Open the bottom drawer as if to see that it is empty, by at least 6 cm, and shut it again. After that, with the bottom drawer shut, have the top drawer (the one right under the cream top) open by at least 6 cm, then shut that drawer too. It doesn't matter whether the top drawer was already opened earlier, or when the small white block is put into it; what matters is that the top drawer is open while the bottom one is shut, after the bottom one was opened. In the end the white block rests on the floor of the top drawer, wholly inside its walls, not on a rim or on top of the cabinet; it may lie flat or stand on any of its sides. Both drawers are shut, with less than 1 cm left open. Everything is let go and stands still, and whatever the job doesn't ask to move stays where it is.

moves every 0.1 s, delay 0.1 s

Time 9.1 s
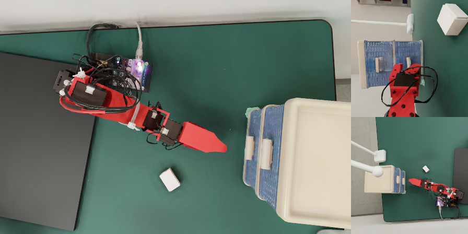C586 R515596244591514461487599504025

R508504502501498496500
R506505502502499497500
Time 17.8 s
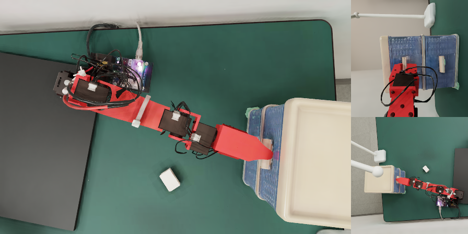C586 R525580243594510466492600505009

R473502502500503501492
R466503503501504501492
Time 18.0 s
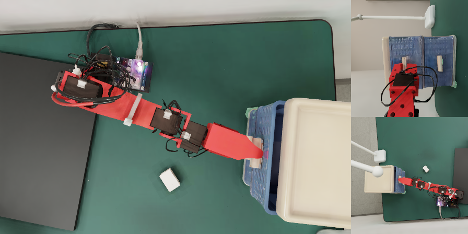C586 R521580244593508465493600505009

R476503502501503501492
R478503502501503502492
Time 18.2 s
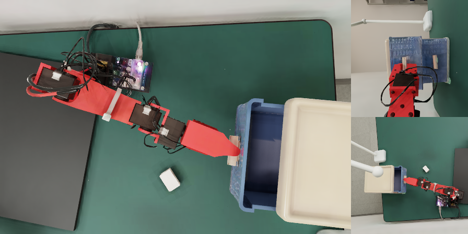C586 R515580244592508462494600505009

R474502502501504501492
R475503502501504501492
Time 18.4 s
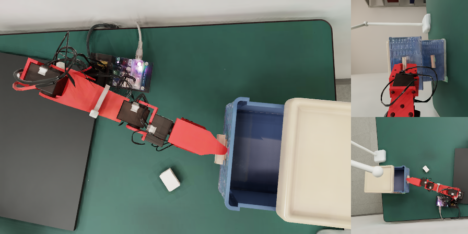C586 R511580245591508460494600506009

R483503501500503501492
R486502501500503501492
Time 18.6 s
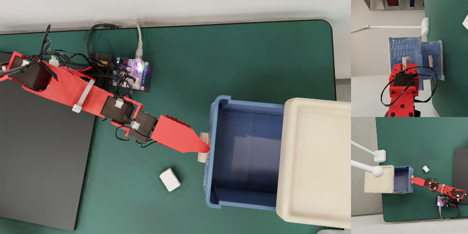C586 R507580245590508458494600506009

R486503501501503502492
R487503501501503502492
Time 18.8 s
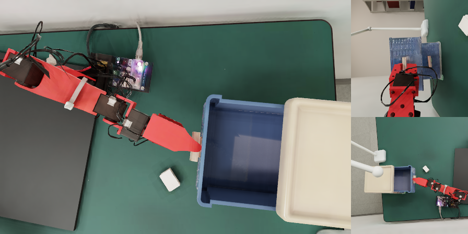C586 R504580246590507456495600506009

R489502500
R491502500500502501492
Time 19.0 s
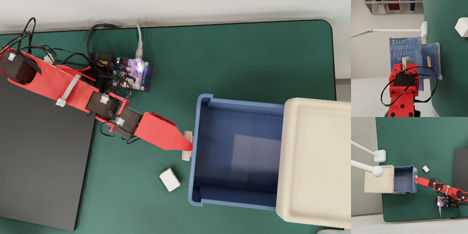C586 R502580246589507455495600506009

R491502501500502501492
R491502500500503501492
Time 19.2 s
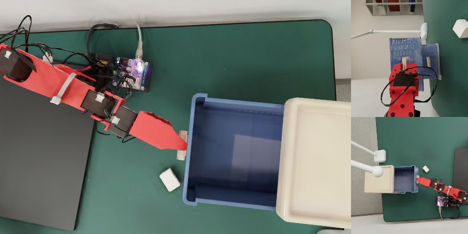C586 R500580246588507454495600506009

R491502500
R494502500
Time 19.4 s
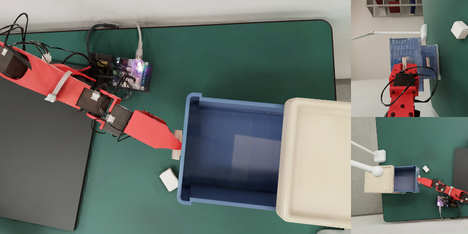C586 R499580246588507453495600506009

R496502500
R498502500
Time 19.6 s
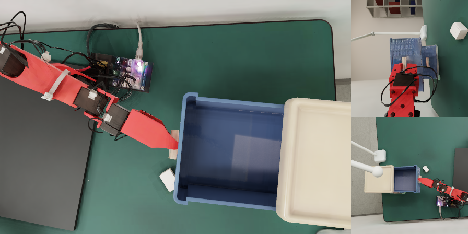C586 R498580246588507452495600506009

R498502500
R498502500
R498502500
R498501500
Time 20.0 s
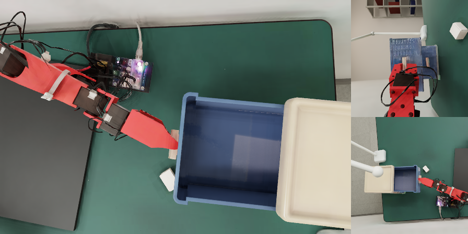C586 R498580246588507452495600506009

hold
hold
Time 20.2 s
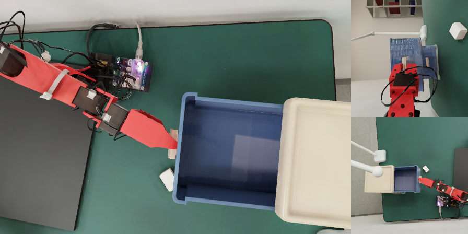C586 R498580246588507452495600506009

hold
R499500499501501500516
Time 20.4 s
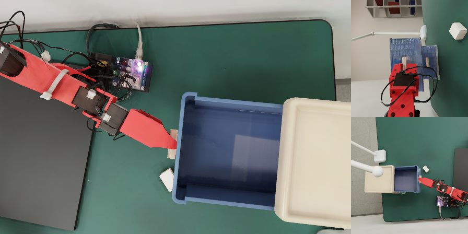C586 R498580246588507452495600506009

R500498499501501500516
R495498499495501505516
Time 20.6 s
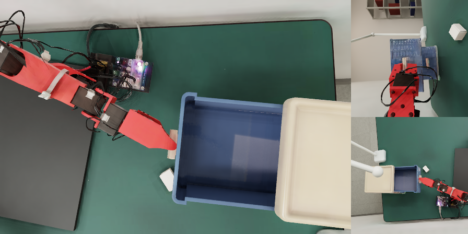C586 R497580246587507451495600506013

R490498499489502509509
R489498498487503510506
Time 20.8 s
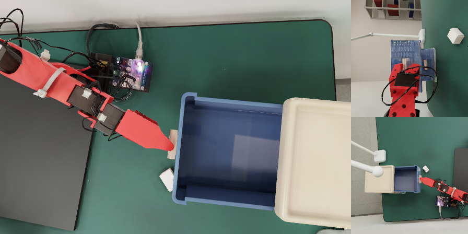C586 R496580246585510449489599501023

R489499497487503511500
R491502497489502513505
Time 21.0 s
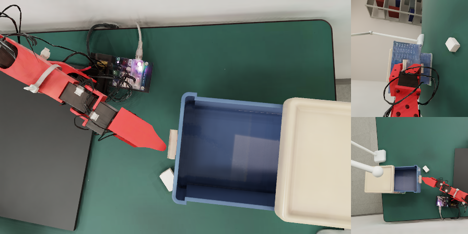C586 R492580245582513445477597489027

R493504497491501514500
R495505496492500515505
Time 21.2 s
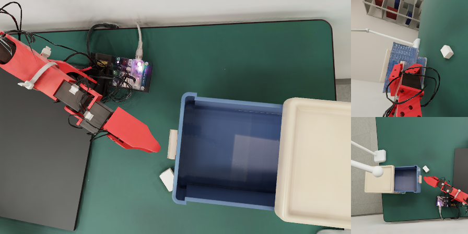C586 R491581244580517443469594484028

R497507496494499516500
R499509496495498517500
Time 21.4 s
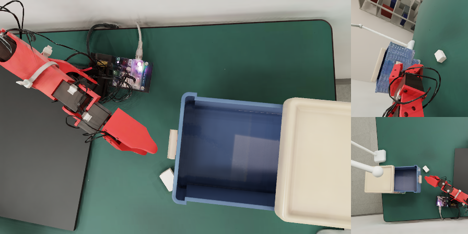C586 R489583243576525441454586478031

R500509496496497516500
R501510495497497517500
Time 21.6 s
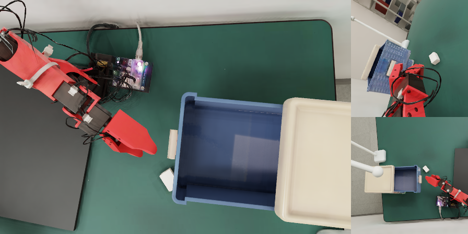C586 R489584243574531440447581475032

R501510495497496517500
R502511495498495518506
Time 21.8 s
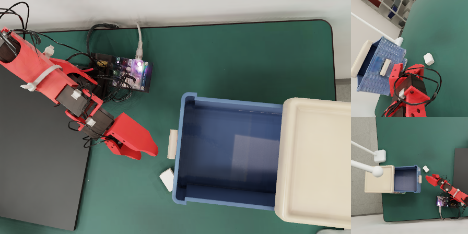C586 R488587242571539441437572472032

R502510494498495518506
R502510494498494517506
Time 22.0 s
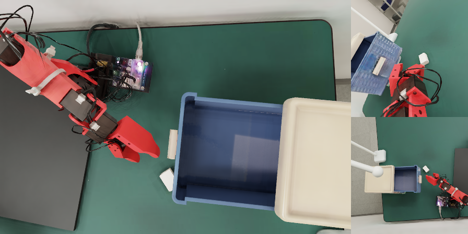C586 R488589241567547442428562468034

R502510494498493517500
R502510494499493517500
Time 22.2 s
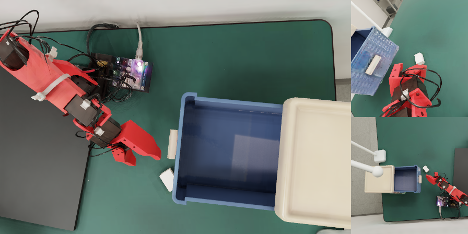C586 R488591240562555444422551463037

R503509493499493516500
R504509493500493514500
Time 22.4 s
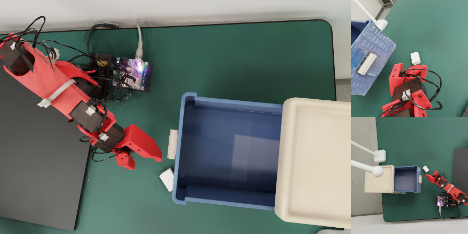C586 R488593238558562446418540459038

R504507494500493512500
R503506495500494510500
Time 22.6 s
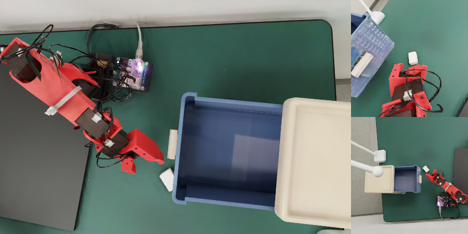C586 R489595237553567449417532455038

R503505495500494509500
R503506495501494510500
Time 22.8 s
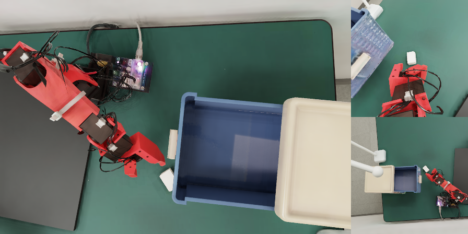C586 R489596236550571451416525451038

R504506495501494509500
R504504496501495506500
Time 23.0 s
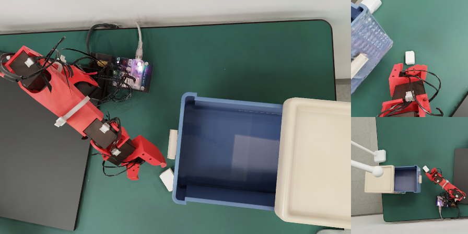C586 R489598235547575453417519448038

R503501498
R503500499
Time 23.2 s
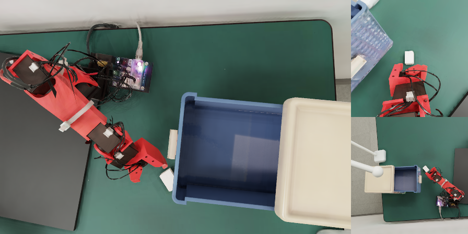C586 R489598235545577455418517446038

R502501499
R502500499
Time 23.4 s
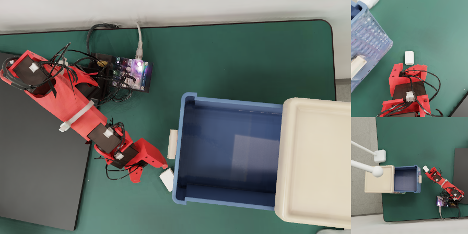C586 R489598235545577455418516446038

R503501500
R502500500
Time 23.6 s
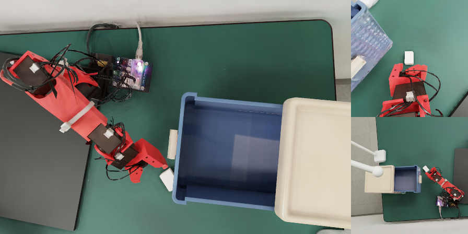C586 R489598235545577455417516446038

hold
hold
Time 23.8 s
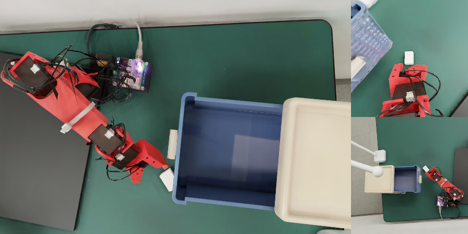C586 R489598234545577455417516446038

hold
hold
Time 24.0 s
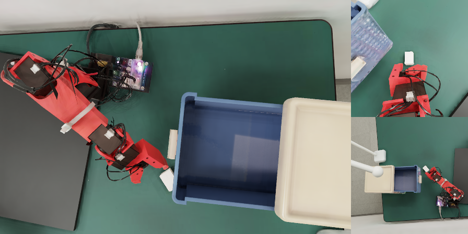C586 R489598234545577455417516446038

R508505495500498500500
R516510491
R514514491
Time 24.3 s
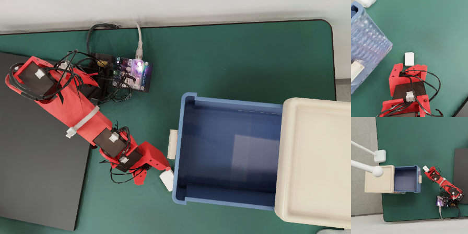C586 R491600233544578456418516445038

R509515490
R505512493499501500500
